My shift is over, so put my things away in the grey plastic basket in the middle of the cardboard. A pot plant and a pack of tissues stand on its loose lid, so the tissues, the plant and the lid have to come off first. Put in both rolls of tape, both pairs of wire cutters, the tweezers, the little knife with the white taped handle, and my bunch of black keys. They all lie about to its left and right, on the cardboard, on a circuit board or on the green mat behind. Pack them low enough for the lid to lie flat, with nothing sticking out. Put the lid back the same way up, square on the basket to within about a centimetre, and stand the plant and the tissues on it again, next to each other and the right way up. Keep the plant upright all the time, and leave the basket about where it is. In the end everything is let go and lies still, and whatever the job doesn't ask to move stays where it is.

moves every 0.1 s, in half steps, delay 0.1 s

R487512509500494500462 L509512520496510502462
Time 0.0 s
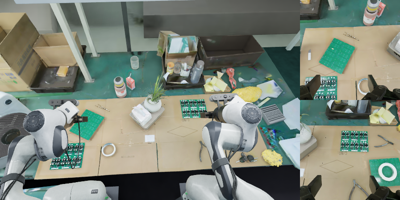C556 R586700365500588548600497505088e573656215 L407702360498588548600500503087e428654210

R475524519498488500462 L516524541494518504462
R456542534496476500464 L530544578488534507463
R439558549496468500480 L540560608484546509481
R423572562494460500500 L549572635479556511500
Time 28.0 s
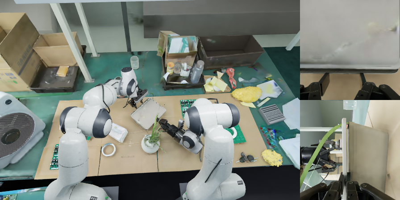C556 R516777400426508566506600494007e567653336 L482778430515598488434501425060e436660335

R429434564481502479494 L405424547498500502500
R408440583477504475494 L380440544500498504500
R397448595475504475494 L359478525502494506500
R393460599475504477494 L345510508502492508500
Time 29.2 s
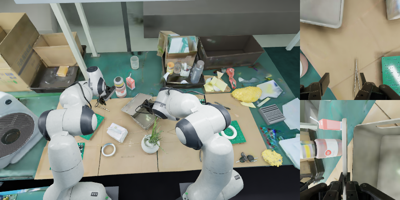C556 R489771426438557554544582464007e554646325 L419778436505600499451501413060e422654331

R475536517494502502494 L444586491502504508500e473532527
R479522513 L472602499500506506500e478548537
R482512509 L490598505500508504500
R482510505 L497588510500506504500
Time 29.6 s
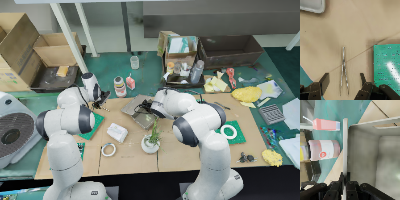C556 R488776428438558553544581462007e552650328 L410788433502600500453501411060e419656333

R482510505 L499570512500506504500
R482510503 L499554514500506504500
R484508503 L497534516500506504500
R484508501 L497522518500506504500
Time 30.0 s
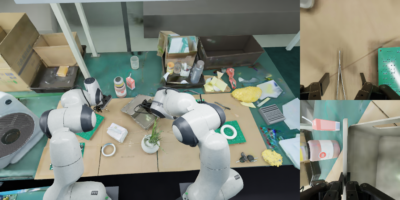C556 R488776429439558553544581462007e552650329 L410798432501600500453501412060e418660336

R484506501 L497514518500506504500
R484506501 L497512518500506502500
R484506501 L497514518
R484506501 L497514518
R484506501 L497514516
R486506501 L497514516
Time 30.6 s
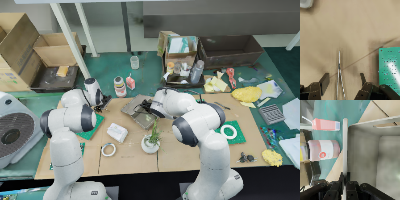C556 R487776429438558553544581462007e552650329 L410798432501600500453501412060e418661337

R490506501 L497514516
R496504502 L497514516
L497514516
L497514516
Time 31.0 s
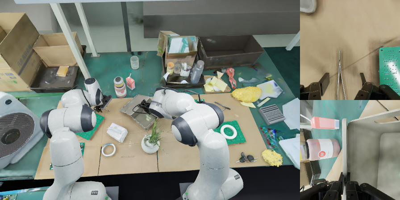C556 R485777429438558553543581461007e551651329 L410798433501600500452501412060e418661337

L497512512
L498508506
L500502502
hold
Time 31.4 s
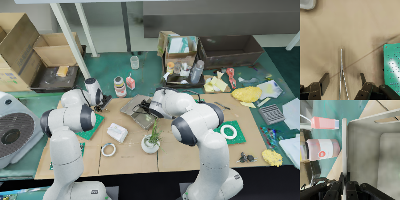C556 R485777429438558553543581461007e551651329 L410800434501600501451501413060e417663338

hold
hold
hold
hold
hold
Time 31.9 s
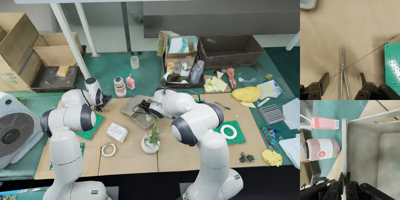C556 R485777429438558553543581461007e551651329 L410800435501600501450501413060e417663338

R502498500500500500522 L500500498498498500460
R502498500500500500522 L500500498498498500460
R502500500500500500522 L500500498498500500460
R502498500502500500510 L500500498500500500460
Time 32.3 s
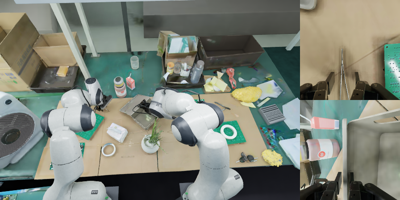C556 R485777429438559553543581461024e551651329 L410800435500600500451500413033e417663338

L500500500500500500475
L500500500500500500481
L500500500500500500494
hold
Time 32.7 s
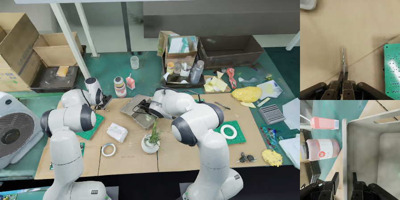C556 R485777429438559553543581461028e551651329 L410800435500600500451500413003e417663338

hold
hold
hold
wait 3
R515484485 L504474498
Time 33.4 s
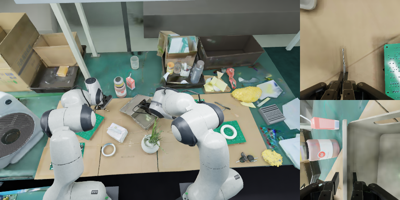C556 R486777429438559553544581461028e551651329 L410800435500600500451500413003e417663338

R532470470 L506448496500496500496
R557446445 L549428487498480500496
R580422426 L590412473498464500496
R601412409500492500536 L632410461498448502496
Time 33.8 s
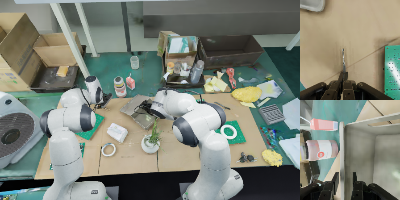C556 R490776426439559553544581460028e553648326 L412795436501600500456500410003e419661337

R614412396500486498536 L659414446500440502496
R628434387496472496534 L664418436500436502497
R636454381492462492521 L658422430500434500496
R644484381491452487509 L652422432500432500496
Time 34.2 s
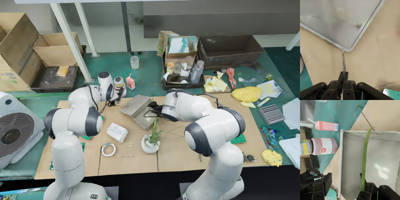C556 R507767414437561548550579465060e562638315 L437784433499600500485500401003e429654330

R648504386489446483500 L648424434500432498496
R648518390489442479500 L648424436498430496497
R646526395487442477500 L647426438498430496496
R643528399489446471500 L649426440498430496497
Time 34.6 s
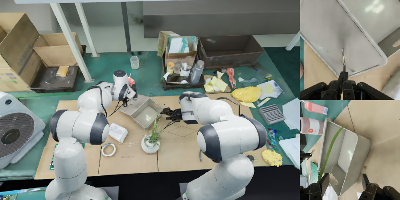C556 R530768399433569527566572480064e571633307 L461773426498600500521501402003e438648323

R643528403490450465500 L653426444500430496496
R641526403492454460500 L655434450500430494496
R641522405494458456500 L655442454500432494496
R643520405499464448500 L630486463498442494496
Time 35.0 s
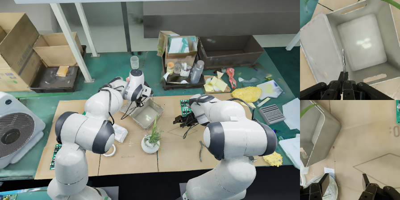C556 R554775385442581506581558498064e576632305 L485763418497600501554502416003e445645317

R649520410503468442500 L606528471498452494496
R651520410505470436500 L567572483496468494496
R651518412509472434500 L538604496496480494496
R643520417511476439500 L522622507498490494496
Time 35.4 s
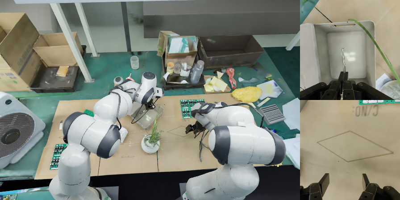C556 R577781371468595496594532515064e579630299 L500766412497600500571502430003e451647316

R632524425513478443500 L515624511500494494496e526554547
R593544447510486458500 L516616509500496492496e522552545
R556566469509492474500 L516606509500496492496
R524570491507496486500 L514584509500496492496
